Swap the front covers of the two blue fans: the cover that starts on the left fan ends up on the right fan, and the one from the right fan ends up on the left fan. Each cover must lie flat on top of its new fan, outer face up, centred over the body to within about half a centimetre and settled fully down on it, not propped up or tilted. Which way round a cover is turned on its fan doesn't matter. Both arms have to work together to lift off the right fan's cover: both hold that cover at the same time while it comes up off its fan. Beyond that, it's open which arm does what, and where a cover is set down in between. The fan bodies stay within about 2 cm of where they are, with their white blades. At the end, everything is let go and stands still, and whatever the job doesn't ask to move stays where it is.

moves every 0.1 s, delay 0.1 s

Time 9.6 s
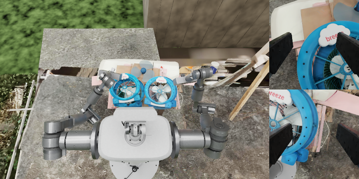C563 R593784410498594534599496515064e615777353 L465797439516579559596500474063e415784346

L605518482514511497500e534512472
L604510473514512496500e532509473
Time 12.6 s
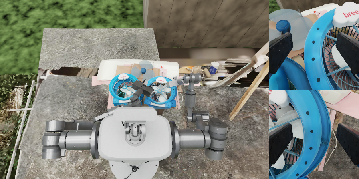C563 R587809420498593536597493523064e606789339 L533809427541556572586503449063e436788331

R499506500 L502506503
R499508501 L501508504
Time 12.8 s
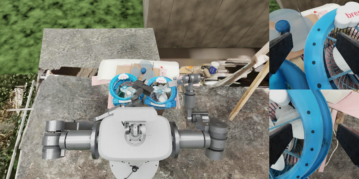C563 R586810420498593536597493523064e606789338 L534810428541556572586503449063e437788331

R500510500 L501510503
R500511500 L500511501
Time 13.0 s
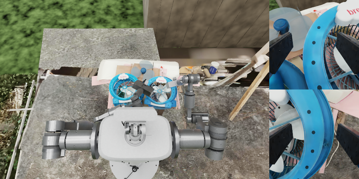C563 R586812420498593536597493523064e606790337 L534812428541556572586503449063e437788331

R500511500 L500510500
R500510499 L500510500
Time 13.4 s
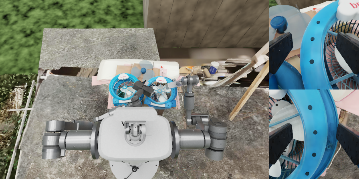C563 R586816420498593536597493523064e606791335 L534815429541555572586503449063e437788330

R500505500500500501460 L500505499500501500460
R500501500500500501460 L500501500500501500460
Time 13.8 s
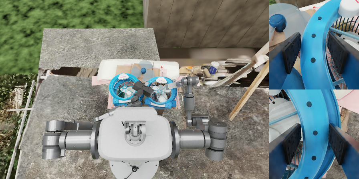C563 R586819420498593536597493522038e607792333 L534817429542555572586503448038e436788330

R500500500500500500463 L500500500500500500463
R500499500500500500463 L500500500500500500463
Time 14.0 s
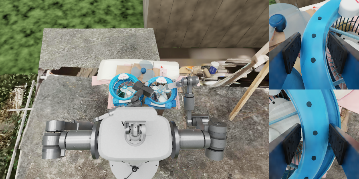C563 R586819420498593536597493522038e607792333 L534817429542555572586503448038e436788330

R500494500 L500495500
R500490500 L500490500
R500482501 L500481500
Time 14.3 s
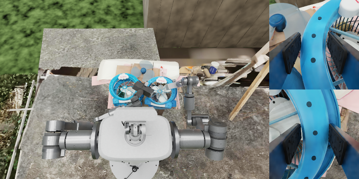C563 R586818419498593536597493523038e607792334 L534816428542555572586502448038e436788330

R500475501 L500476500
R500476501 L500477500
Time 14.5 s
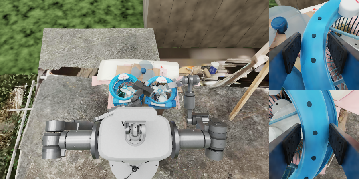C563 R586814419498593535597493523038e606790336 L534812428542556572586502448038e437788331

R500480501 L500481500
R500489501 L500490500
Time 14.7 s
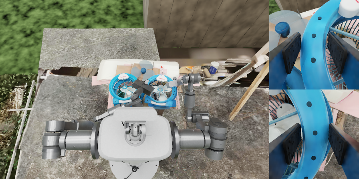C563 R586809419498593536597494523038e606789339 L534807428542555572586503448038e437787332

R500496501 L500497500
hold
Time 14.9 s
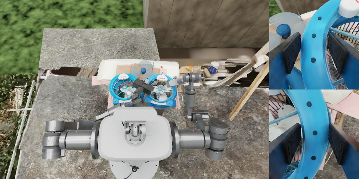C563 R586807419498593535597493524038e606788341 L534806428542555572586502449038e437787332

hold
R491491503 L491491503
R483482505 L483482506
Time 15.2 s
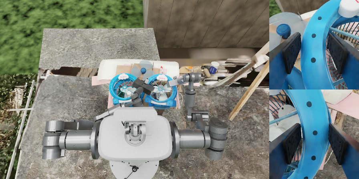C563 R585806419498594535597494524038e605787341 L533805428542556572586502449038e437787333

R469472510 L470473510
R458468514 L459468513
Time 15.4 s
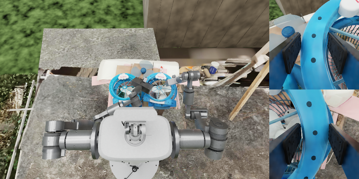C563 R581802421498594535597494523038e602784345 L529800430542556572586503448038e435786334

R460469513500500500526 L462470512
R467473511500500500526 L469475510
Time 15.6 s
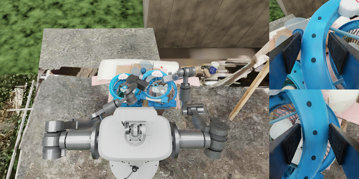C563 R572795424497593536597494523041e596780351 L520794433541556572586503448038e429786338

R482474506500499500519 L483481505
R495474502 L495484502
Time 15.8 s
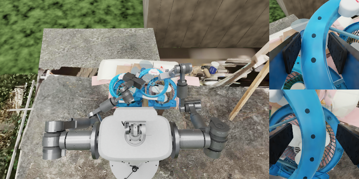C563 R566790426497593536597494523064e591776355 L514790434541556572585504448038e426786340

R500466501 L501482500e501491513
R500457500 L501477500e502488515
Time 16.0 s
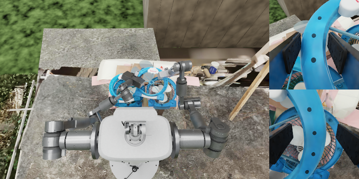C563 R565784426497594535597494523064e590772359 L513787435541556572586504448037e426785342

R500459501 L500478501
R500466501 L501481500
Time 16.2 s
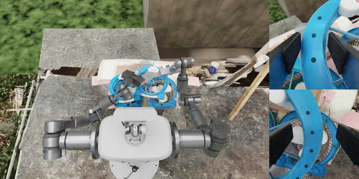C563 R566775426498594535597494523064e589766364 L513782435541556572586504448037e426782345

R500482500e493488507 L501490500
R500494501e494497501 L501497500
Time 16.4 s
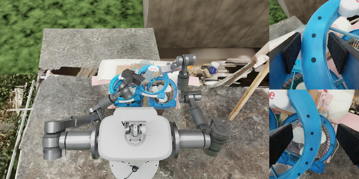C563 R566769426498593536597494523064e588762367 L514779434541556572585504448037e427781346

hold
hold
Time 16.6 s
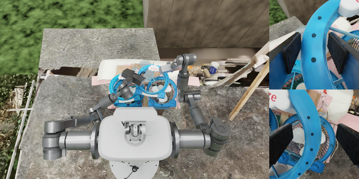C563 R566768426498593536597494523064e587761367 L514778434541556572585504448037e427781346

hold
L493505504499499501490e496500501
L473518513496499502490e483503503
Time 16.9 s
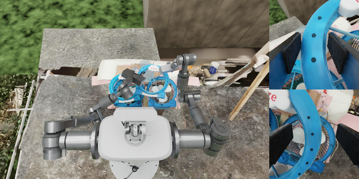C563 R566768426498593536597494523064e587761367 L514779435541556572586503448037e426781346

L447532525494499503490e466506504
L421540534492497504490e450507504
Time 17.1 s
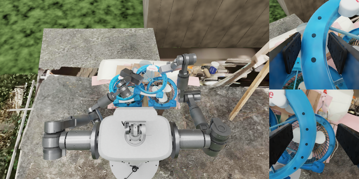C563 R566768426498593536597494523064e587761367 L507783438540559570585503448037e422782347

L401539538492496503490e440505503
L387530539493495501490e432502501
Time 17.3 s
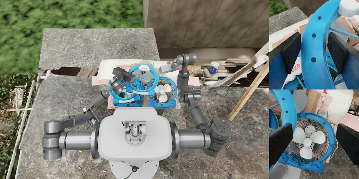C563 R566768426498593536597494523064e587761367 L489792445537564567587502450037e411783347

L380517536495494500490e430497499
L380501532499494499490e432493496
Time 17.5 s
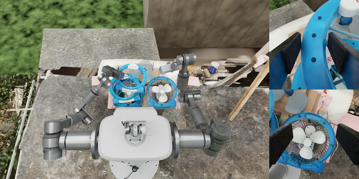C563 R566768426498593536597494523064e587761367 L465797453535568565588500453037e397783347

L388488527501495498490e437490494
L404480520503495498490e447488494
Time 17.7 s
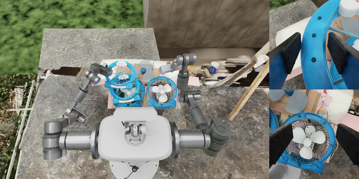C563 R566768426498593536597494523064e587761367 L440797459533568566590499456037e383782346

L427477514504496498490e460490494
L457484507503498499490e476493496
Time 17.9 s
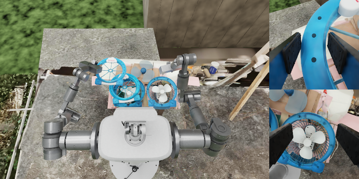C563 R566768426498593536597494523064e587761367 L420792463531566569592499460037e373779345

L484494502e491497499
L497499500
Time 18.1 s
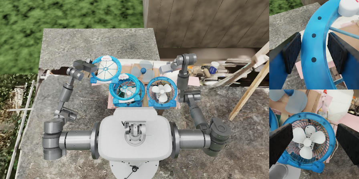C563 R566768426498593536597494523064e587761367 L413790464530564570592500461037e368778344

hold
hold
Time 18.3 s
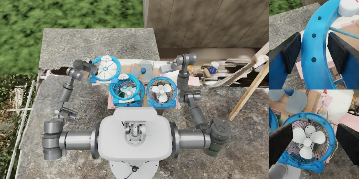C563 R566768426498593536597494523064e587761367 L413789464530564570592500461037e368778344

hold
R496503502e498501499
R483509508499499500500e492501498
R466517514498497500500e484500497
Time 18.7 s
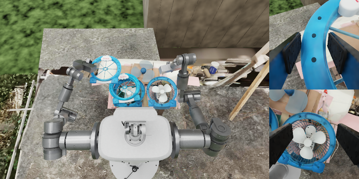C563 R564769427497594535597494523064e586761367 L413789464530564570592500461037e368778344

R450527517498496500500e478500496
R438535517497495501500e474500494
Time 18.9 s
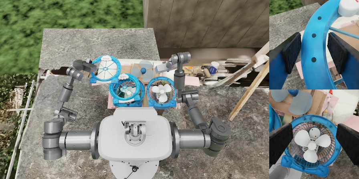C563 R556774430497594534597494525064e582761366 L413789464530564570592500461037e368778344

R432542514496495501500e471499493
R430547509496495500500e470499492
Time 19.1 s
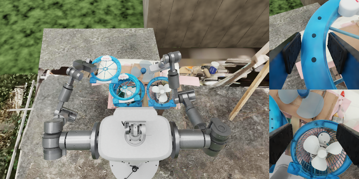C563 R543782434495595531596496529064e577761365 L413789464530564570592500461037e368778344

R432549503497496500500e471499491
R439547498497497500500e473499491
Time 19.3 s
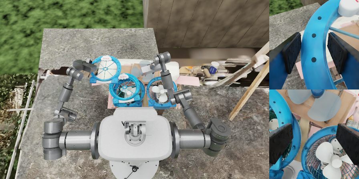C563 R528793436494596528595496532064e571761363 L413789464530564570592500461037e368778344

R450541495498498500500e477498492
R463532494498499500500e483499493
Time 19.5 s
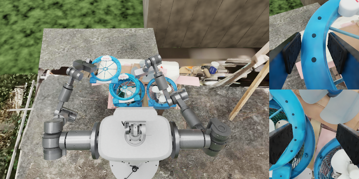C563 R516802435494596526594497533064e565761361 L413789464530564570592500461037e368778344

R479520495e490499496
R492507498e496500498
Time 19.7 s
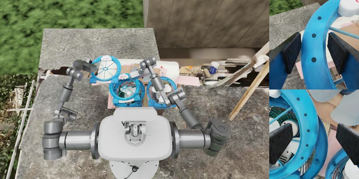C563 R510808434493597525594498534064e562760360 L413789464530564570592500461037e368778344

hold
hold
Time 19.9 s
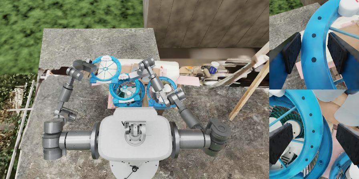C563 R508809433493597525594498534064e561760360 L413789464530564570592500461037e368778344

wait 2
R499506500
R499512500
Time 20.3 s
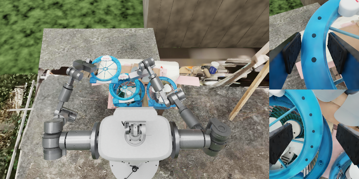C563 R508809434493597525594498534064e561760360 L413789464530564570592500461037e368778344

R499514500
R500512500
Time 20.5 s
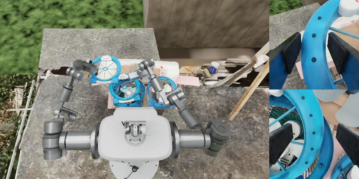C563 R508812434493597525594498534064e561761359 L413789464530564570592500461037e368778344

R500510500
R500509500
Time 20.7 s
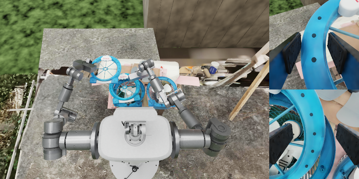C563 R507814434493597525594498534064e561762359 L413789464530564570592500461037e368778344

R500510500
R500510500
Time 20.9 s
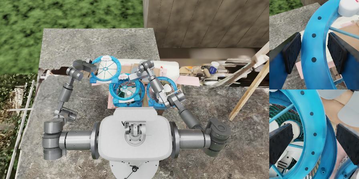C563 R507816434493597525594498534064e561763358 L413789464530564570592500461037e368778344

R500510499
R500510500
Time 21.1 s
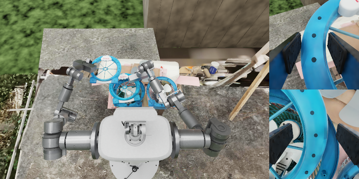C563 R507818434493596525594498534064e561763357 L413789464530564570592500461037e368778344

R500509500
R500508500
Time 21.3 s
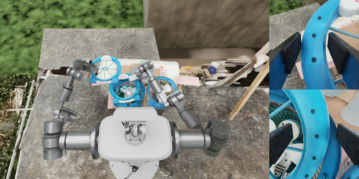C563 R507820433493597525594498534064e561764357 L413789464530564570592500461037e368778344

R500505500500500500460
R500502500500500500460
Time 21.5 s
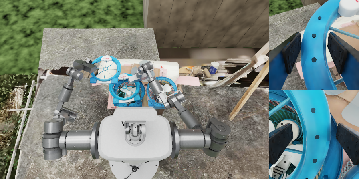C563 R507822433493597525594498534055e561764357 L413789464530564570592500461037e368778344

R500500500500500500460
R500500500500500500463
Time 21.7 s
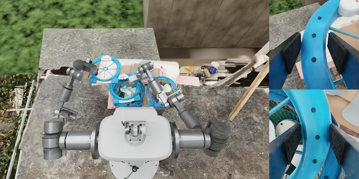C563 R507822433493596525594498534039e561764357 L413789464530564570592500461037e368778344

R500500500500500500463
R500500500500500500463
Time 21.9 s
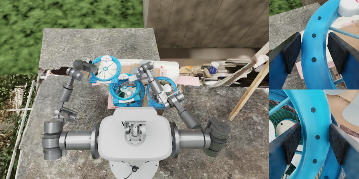C563 R507822433493596525594498534039e561764357 L413789464530564570592500461037e368778344

R501494500
R500487500
R500478500
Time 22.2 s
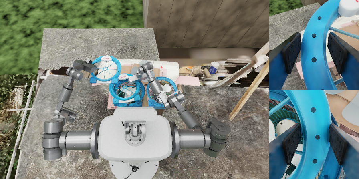C563 R507821433493597525594498535039e561764357 L413789464530564570592500461037e368778344

R500470501e503488511
R500472501e503488511
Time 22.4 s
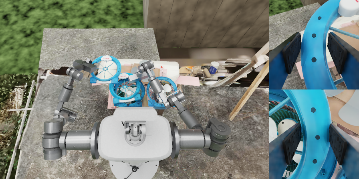C563 R507816433493597525594498535039e562763358 L413789464530564570592500461037e368778344

R500475501
R500487500
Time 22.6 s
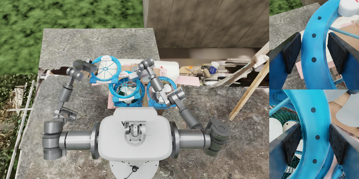C563 R507810433493597525594498535039e562760360 L413789464530564570592500461037e368778344

R499496501
hold
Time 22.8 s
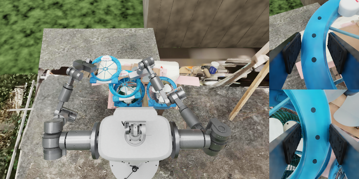C563 R508808434494597525594497535039e562759361 L413789464530564570592500461037e368778344

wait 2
R506500501e505502501
R521500506500503502490e518509502
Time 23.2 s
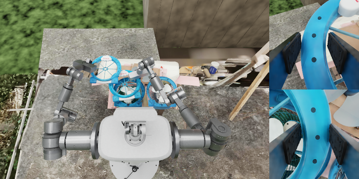C563 R508808434493597525594497535039e563759361 L413789464530564570592500461037e368778344

R542501511501506504490e536517503
R563503512502508505490e553524501
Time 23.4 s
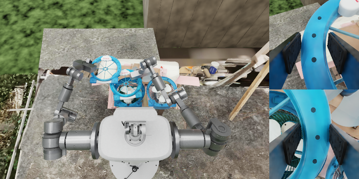C563 R513807435492596526595499532039e567761362 L413789464530564570592500461037e368778344

R580504508503508504490e567528496
R590505500504508503490e576529490
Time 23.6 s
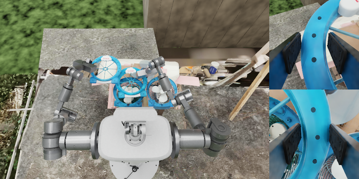C563 R527808438490595529596502527039e579767362 L413789464530564570592500461037e368778344

R596505490504507501490e582527483
R596505479504506498490e583522476
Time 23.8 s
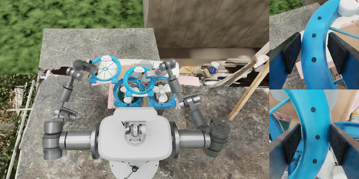C563 R546808437489594532598504522039e595772359 L413789464530564570592500461037e368778344

R591504470504504496490e579517471
R580504465503502495490e572512468
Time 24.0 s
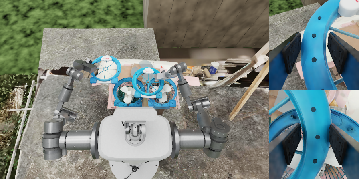C563 R565809432492593535598502518039e612777354 L413789464530564570592500461037e368778344

R566503465502501495490e560506470
R548502470501500496490e545502475
